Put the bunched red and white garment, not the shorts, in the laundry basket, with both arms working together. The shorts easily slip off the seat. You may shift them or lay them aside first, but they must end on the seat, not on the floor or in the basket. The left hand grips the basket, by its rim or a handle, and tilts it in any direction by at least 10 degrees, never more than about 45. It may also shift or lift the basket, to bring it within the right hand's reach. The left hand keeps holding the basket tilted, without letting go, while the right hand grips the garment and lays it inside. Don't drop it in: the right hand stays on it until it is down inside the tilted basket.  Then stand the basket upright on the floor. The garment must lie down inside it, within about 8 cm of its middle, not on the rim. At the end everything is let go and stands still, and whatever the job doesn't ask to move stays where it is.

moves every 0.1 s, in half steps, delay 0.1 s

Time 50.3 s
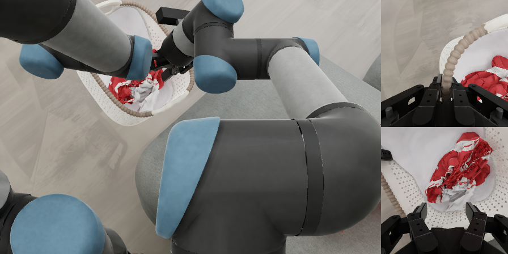C561 R479705396447584505581549532062 L432706408486597522587502549007

R647356433493536470508 L469590519492518489493
R656364419491544462514 L459622526489524483493
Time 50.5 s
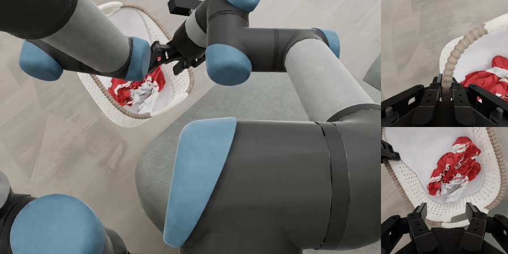C561 R487696393451587507585546527062 L431709409489597521588501547007

R661368411488550456514 L450646532486528480493
R660376410488552456514 L446664536486532477493
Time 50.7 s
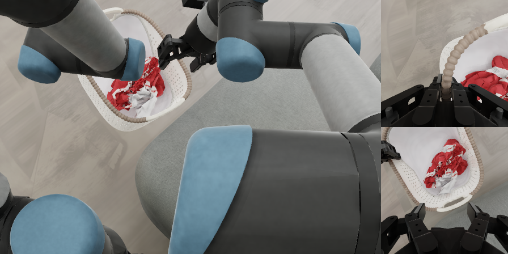C561 R499686387461592510592537515072 L427719412495598518591498540007

R656382408488552456511 L443674536485534476493
R637396418489546460510 L444680534483536474493
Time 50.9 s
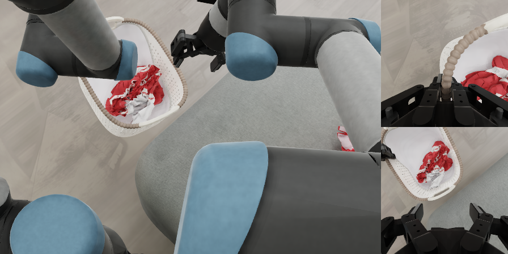C561 R509679382471595511596528504077 L424729414501599515594494534007

R620410429491540464508 L446682533483536474493
R592430445493530473506 L451672530483534477493
